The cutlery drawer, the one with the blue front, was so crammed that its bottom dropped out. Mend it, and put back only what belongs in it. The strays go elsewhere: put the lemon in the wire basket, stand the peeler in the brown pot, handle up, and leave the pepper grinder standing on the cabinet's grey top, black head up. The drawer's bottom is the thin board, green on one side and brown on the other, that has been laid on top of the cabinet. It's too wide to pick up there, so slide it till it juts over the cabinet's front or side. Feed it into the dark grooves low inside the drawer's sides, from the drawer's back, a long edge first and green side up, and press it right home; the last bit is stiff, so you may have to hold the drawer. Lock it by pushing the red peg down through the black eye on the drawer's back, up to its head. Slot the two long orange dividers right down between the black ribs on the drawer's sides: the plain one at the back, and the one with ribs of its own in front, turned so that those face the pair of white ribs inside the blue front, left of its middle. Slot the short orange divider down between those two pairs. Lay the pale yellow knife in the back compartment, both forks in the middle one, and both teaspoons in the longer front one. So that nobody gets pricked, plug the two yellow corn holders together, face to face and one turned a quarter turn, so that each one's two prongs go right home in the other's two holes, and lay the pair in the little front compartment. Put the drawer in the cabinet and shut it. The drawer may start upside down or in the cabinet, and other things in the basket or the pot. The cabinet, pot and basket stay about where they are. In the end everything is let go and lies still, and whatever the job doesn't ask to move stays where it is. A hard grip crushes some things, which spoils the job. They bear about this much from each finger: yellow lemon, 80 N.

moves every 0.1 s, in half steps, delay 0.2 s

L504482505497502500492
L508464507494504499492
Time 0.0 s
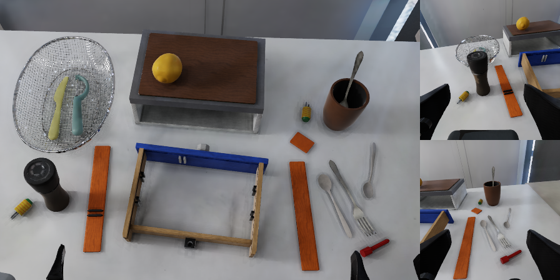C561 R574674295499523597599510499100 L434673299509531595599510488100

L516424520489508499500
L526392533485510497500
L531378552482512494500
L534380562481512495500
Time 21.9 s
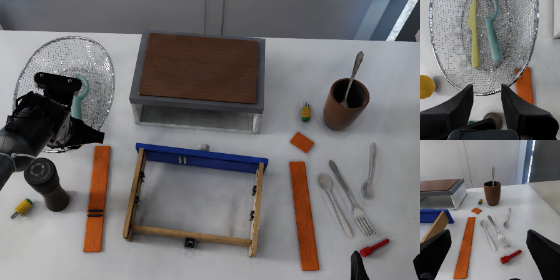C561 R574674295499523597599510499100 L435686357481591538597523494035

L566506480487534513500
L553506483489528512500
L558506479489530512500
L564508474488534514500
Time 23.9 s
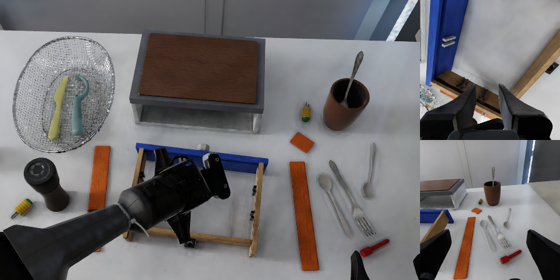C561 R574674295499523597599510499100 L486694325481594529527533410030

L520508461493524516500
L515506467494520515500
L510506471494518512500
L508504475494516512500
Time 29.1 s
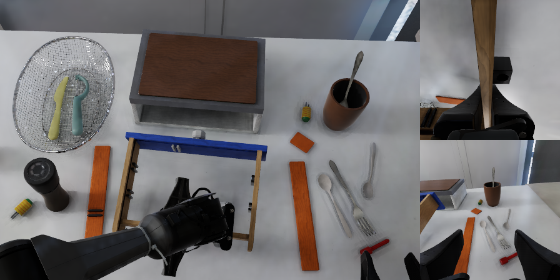C561 R574673295499522598600509500061 L484698313469592524491522403009

R502410522522496477491 L508454539527504476492
R496404524524494473500 L510460554529506472492
R490402526525492470500 L511466565530508471492
R489410524524492473500 L513470567530510471492
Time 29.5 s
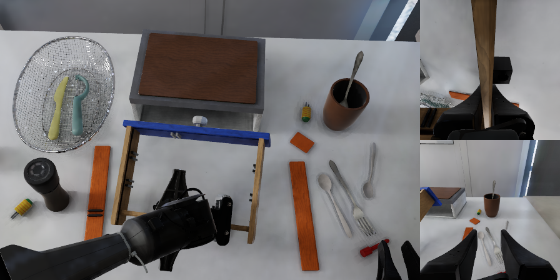C561 R574665298499515599600501501031 L484693317477591534490532406009

R482408525526490472500 L514468566531512468492
R474406526526488472500 L517466566531516465492
R475414523523488474500 L518464557528516467492
R468414523524486473500 L521460552528518467492
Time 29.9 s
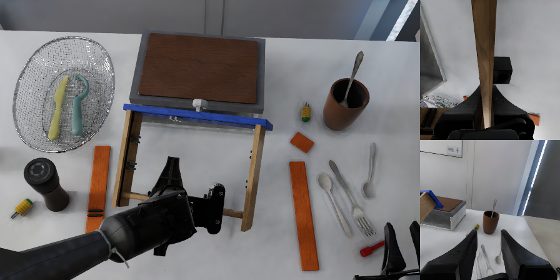C561 R572653301495504600599487505031 L484692325490589545489544411009

R462414526523484471500 L523458548528522465492
R465426523521486475500 L524458540525518467492
R458426524521482475500 L525454531524522466492
R450426524522478472500 L527452524525526464492
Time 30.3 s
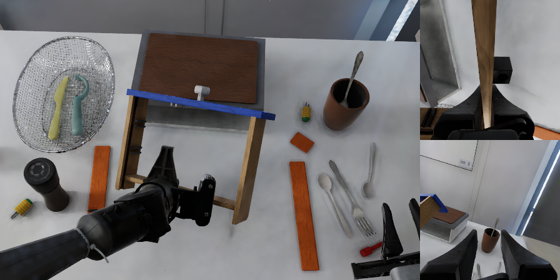C561 R568642305487495599596473511031 L485691332506584555486555418009

R457438519520482477500 L526454520521522468492
R451438519520478477500 L530452509519526467492
R441438522520472474500 L530450499520530464492
R453450518515476480500 L527452496515524467492
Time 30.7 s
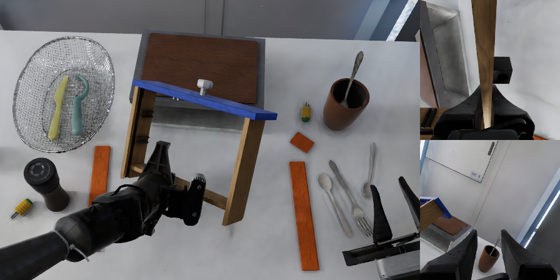C561 R561633309476488596590459517031 L486690335522577560484563424009

R443454515515472480500 L530452483514528466492
R433458515514468479500 L532452472514532463492
R423460519514464476500 L531450455513538459492
R417462515516462475500 L531444447513540456492
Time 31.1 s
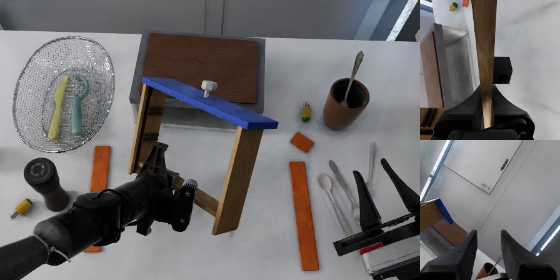C561 R553627312462484591581447524031 L488688333540571558481568430009

R416474511514460476500 L530438435509540454492
R417480508511458476500 L531438424507542454492
R420490505511458476500 L530440412502540455492
R423498503508458475500 L526440410501538456492
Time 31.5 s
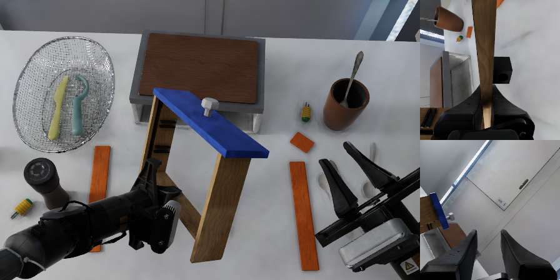C561 R541623315442485580567435536031 L489686324563561549480573435009

R447498501506470485500 L521446437501526466492
R451504496503470485500 L518450455500520472492
R445508495502466483500 L514454466501514476492
R443514492501462482500 L510458477501510479492
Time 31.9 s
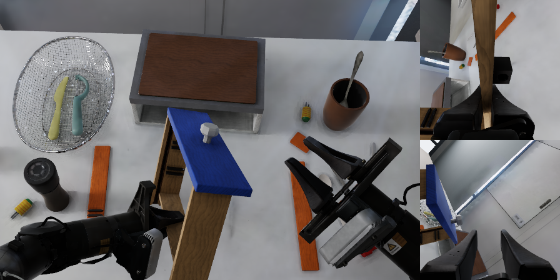C561 R530624315425491566550426546031 L492683311579551535480575437009

R447518491500464484500 L510462487502506483492
R458516493500470487500 L511464494503504485492
R468516495498474488500 L510464497504502486492
R475510494500478490500 L510464497504502486492
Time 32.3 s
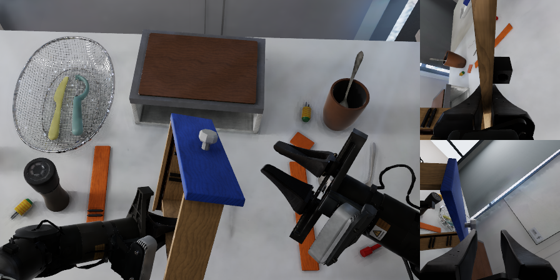C561 R522628314414499550533423555031 L492681308582548531480575437009

R479508493499482493500 L509464498504502486492
R483506495498484494500 L510466500504502486492
R485506497499486496500 L510466500504502486492
R489502499499490496500 L512466498504502486492
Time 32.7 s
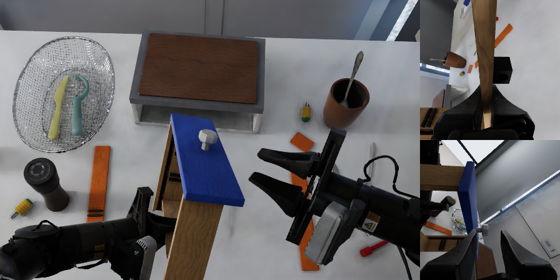C561 R518630313408504540522422558031 L492681308582548531480575437009

R489504499499490496500 L510466500503502488492
R489504499499488496500 L510466500503502488492
R489502499499490498500 L510466500504502486492
R493498501 L510466500504502486492
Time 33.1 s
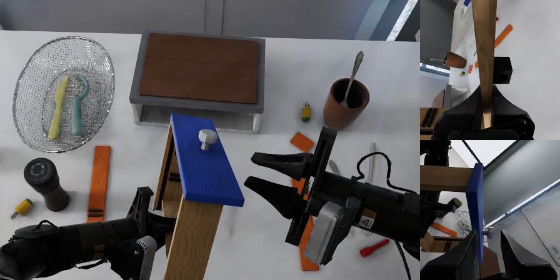C561 R517632312406507534516422560031 L492681308582548530480575437009

R497496503 L510466500504502486492
R498494504 L510466500504500486492
R498494504 L510466500504500486492
R498494504 L510466500504500486492
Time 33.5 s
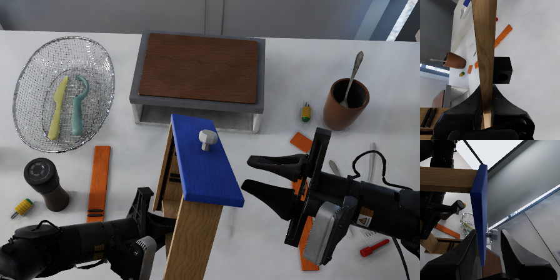C561 R516633312405508531514422561031 L492681308583548530480575437009

R498494504 L510466502504500486492
R498494504 L510464502504500486492
R497496503 L510464502504502486492
L510464502504502486492
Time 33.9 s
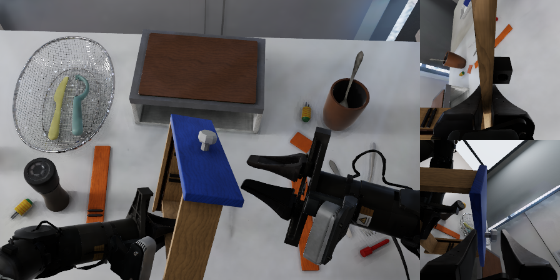C561 R516633312405508531514422561031 L492681308582548530480575437009

L510464500504502486492
L511466501504502486492
L511466501504502486492
L510466500504502486492
L510466500503502488492
L511466501503502488492
L511466501503502488492
L511464501504500486492
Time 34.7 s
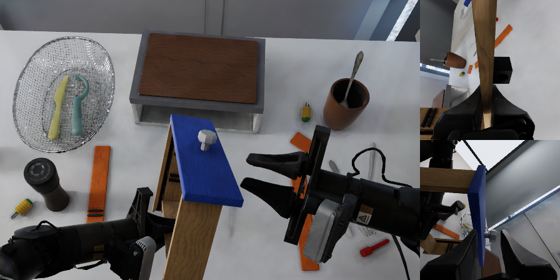C561 R516632312405508531514422561031 L492681308583548530480575437009

L510464502504500486492
L510464502506500488492
L510464502506500488492
L510466502506500488492
L508466504504500486492
L508466504504500486492
L510466502504500486492
L511466501504500486492
R500506503 L510466502503500488492
R495514504498502504500 L510468502503500488492
R491528508498502510500 L510468502503500488492
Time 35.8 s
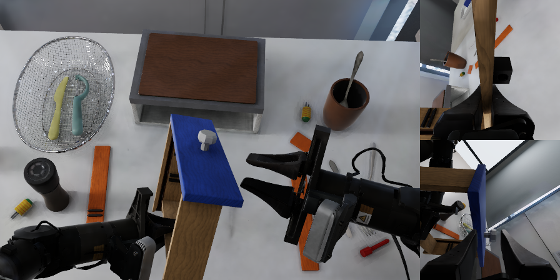C561 R516632312405508531513422561031 L492681308583547530480575437009

R488542510496504514500 L510468502504502489492
R477538516496504511500 L510468502504500489492
R464526519499504508500 L510466502503500488492
R458512518 L510466502504500486492
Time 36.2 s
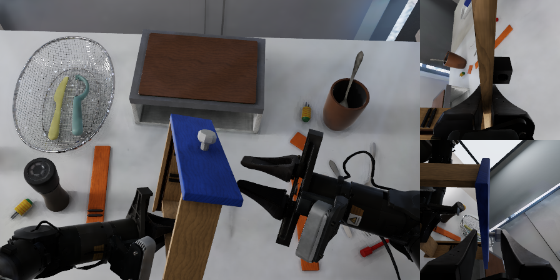C561 R513637313405504531517424563031 L492681308583547530480575437009

R461506518 L510466502506500488492
R468502518 L510468502506500488492
R477496516 L510468502504500489492
R482496512 L510468502503500488492
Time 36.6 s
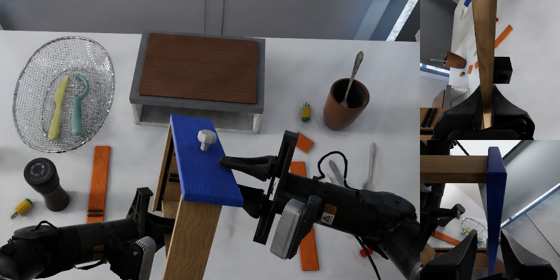C561 R506640315405503531518425564031 L492681308583547530480575437009

R483496511 L510468502503500488492
R485496510 L510468502503500488492
R485494510 L510468502503500488492
R488494507 L510468502503500488492
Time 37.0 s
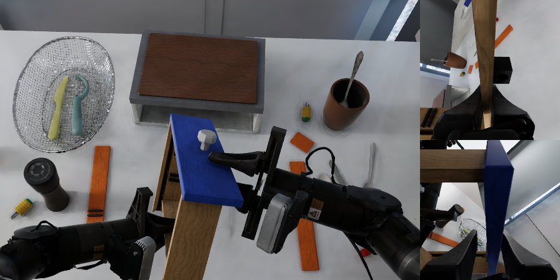C561 R503640317405503531519425564031 L492681308583547530480575437009

R491494508 L510468502503500488492
R491496508 L508470501504500489492
R495496507 L507474502502500490492
R498496504 L505484503503500495492
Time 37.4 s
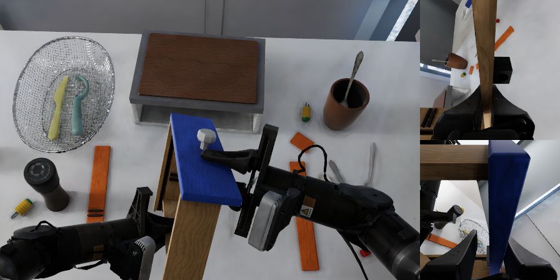C561 R500640317405503531519425564031 L492680307584546530482575437009

R501498504501500502470 L503488503
R500498503501500502470 L503488503
R499504498500500500483 L504488505
R499510496500498497489 L504486505
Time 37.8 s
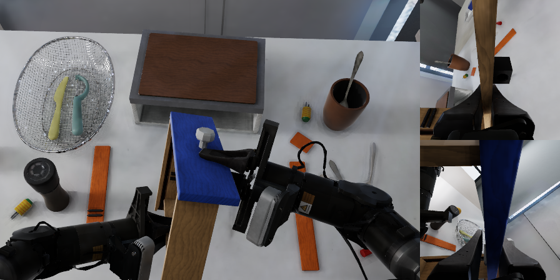C561 R500638319405501532521425563015 L492679307584544530483576437009

R499510496500498497489 L504486505
R497508497499498498489 L504486505
R497508497 L504486505
R499510496 L504486505
R499510496 L504486505
R499508496 L504488505
R497508497 L504488505
R499510496 L504488505
R499510496 L504488505
R497508497 L504486505
R499508496 L504488505
R499510496 L504488505
R497510497 L504488505
R499510496 L504488505
R499510496 L504488505
R499510496 L503488503
R499510496 L503490503
R499510496 L503490503
R499510496 L503490503
R497510497 L503490503
R497508497 L503490503
R499508496 L503490503
R497508497 L503490503
R497508497 L504492502
R497508497 L504492502500502497524
R497508497 L503492503500502497524
R499508496 L503494500500500497516
R499504496 L501504494
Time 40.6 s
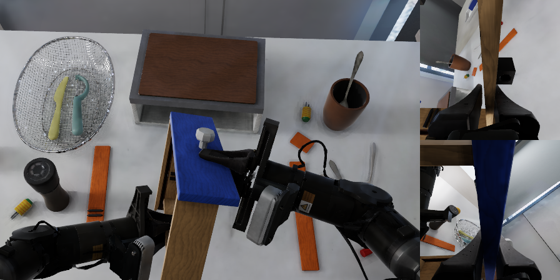C561 R500638319405501532521425562012 L493678308585543531483577438022

R499504496 L501506494
R499504496 L501506494
R499504496 L501506494
R499504496 L490502490
R499504496 L479496486
R499502496 L458486477
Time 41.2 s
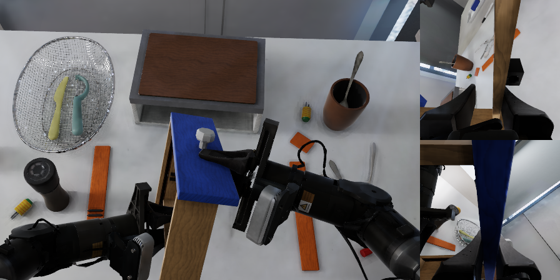C561 R500638319405501532521425562012 L493677309585543532484577439031

R499504496 L442478469
R513506500 L445486473
R525506503502502493490 L454496481494500505500
R549500507502504493490 L471508490494498505500
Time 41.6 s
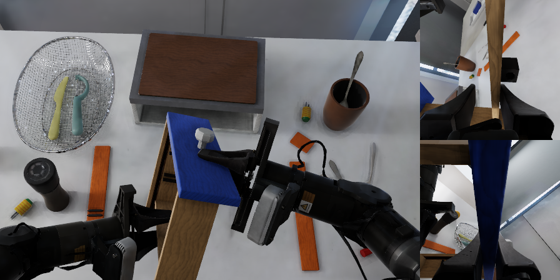C561 R500637318405498531522426564012 L487672306586541531484579440032

R569492509502506493490 L480516498494496505500
R576474518497510503490 L486526501492494506500
R574438525494514518490 L486544498489494512500
R570426536490520529490 L486548498487494513500
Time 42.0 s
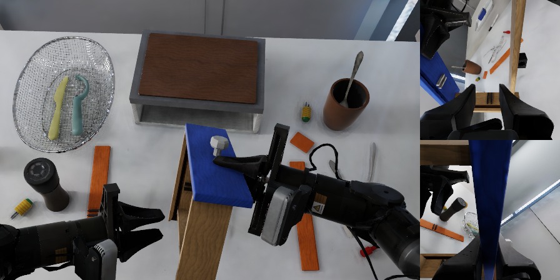C561 R507644320406508533517428567012 L484666304588536530487581442032

R568428546487526531490 L486550498488494514500
R568434550483530534490 L487552513491488515530
R571434553482532535490 L490554526494484515530
R574436554483532537490 L497562551501472517516
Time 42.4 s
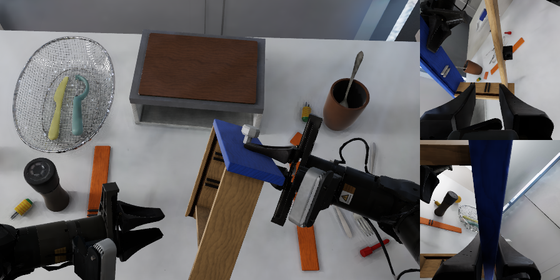C561 R518643326410507542529438573012 L485666304588535531488581442038

R575438552485532535490 L502570573506464521500
R558442541493526529490 L496574562502468522500
R563446540491526530490 L493578565500466523500
R571448543489528534490 L498580568500464523500
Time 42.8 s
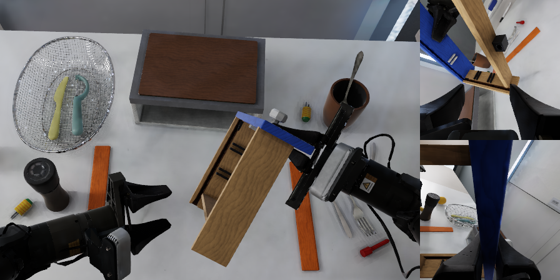C561 R527641333417502555548453574012 L487665312584531543496585447060

R584448548486532540490 L500582574504462525500
R591448550484534541490 L500584577503460526500
R593448546487534541490 L500588574503460526500
R594450540488534540490 L505590573501460527500
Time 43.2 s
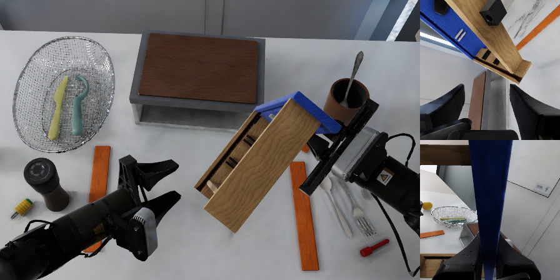C561 R536640339425499566563469571012 L490667326574527561504589455060

R571450528495526532490 L501584546497474525500
R570450526498524532490 L504578543499476524500
R574450525498524535490 L510578548500474523500
R567450520499522531490 L512576537499480521500
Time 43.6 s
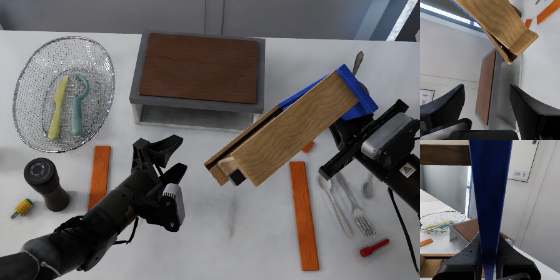C561 R548640344437498577577487563012 L492671339557525579510593464060

R575448520501524533490 L511576542499478521500
R579448519500526536490 L516576549501476520500
R569450516502522532490 L517574537498482520500
R572450514502522532490 L517576540498480520500
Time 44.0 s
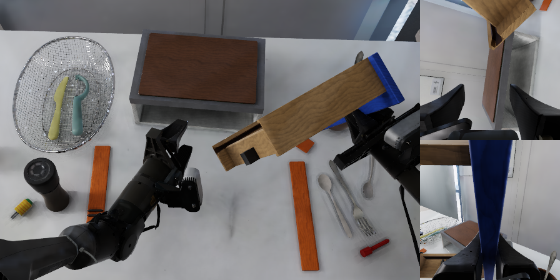C561 R556639347446496584584502554012 L494674350542519589512596474060

R571450512504522530490 L519576543498480520500
R567450510505520529490 L520574538498482520500
R553450506508516522490 L518574532495486519500
R539450504509512518490 L520572525494490518500
